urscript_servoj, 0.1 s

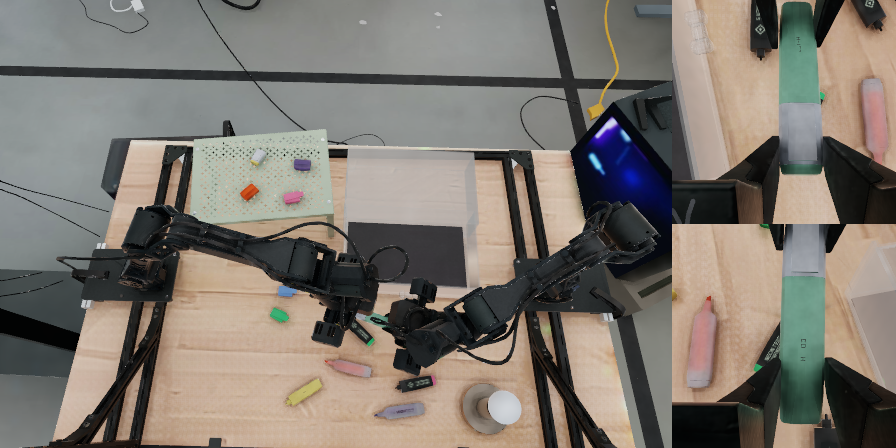R joints 30 91 55 -22 28 35, -112 -94 118, 18 64 -75, 97 -26 2, 23. L joints -10 116 99 -48 4 5, -91 -18 139, -12 -40 -91, -96 27 1, 22. Camera -292 5 1032, 40 2 -91, 3 -100 -1
servoj([0.5174, 1.5830, 0.9673, -0.3917, 0.4967, 0.6108]) # right
rq_move(182) # right
servoj([-0.1703, 2.0217, 1.7246, -0.8440, 0.0633, 0.0917]) # left
rq_move(183) # left

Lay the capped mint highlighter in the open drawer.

servoj([0.5193, 1.5729, 0.9493, -0.3477, 0.5230, 0.6141]) # right
rq_move(255) # right
servoj([-0.1682, 1.9886, 1.6761, -0.8004, 0.0661, 0.0960]) # left
rq_move(255) # left
